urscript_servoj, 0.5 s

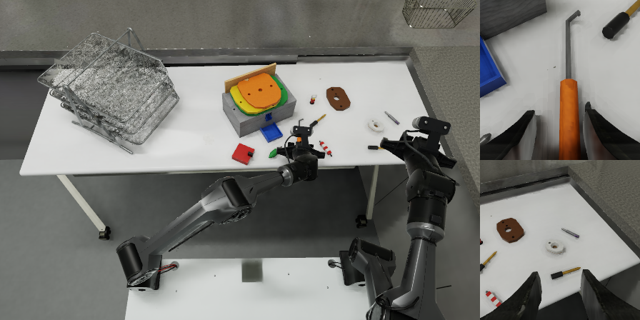R joints -23 44 -41 3 29 -3, 247 -396 287, 81 -35 -48, -39 -92 1, 32. L joints -62 154 -130 50 51 -81, 398 -180 14, 73 -8 -67, -12 -99 -1, 41. Camera -141 47 895, 49 -2 -87, -3 -100 1
servoj([-0.3996, 0.7759, -0.7156, 0.0459, 0.5147, -0.0448]) # right
rq_move(173) # right
servoj([-1.0807, 2.6890, -2.2694, 0.8727, 0.8975, -1.4141]) # left
rq_move(151) # left

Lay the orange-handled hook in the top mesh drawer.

rq_move(172) # right
servoj([-1.0802, 2.6914, -2.2784, 0.8694, 0.8925, -1.4088]) # left
rq_move(245) # left
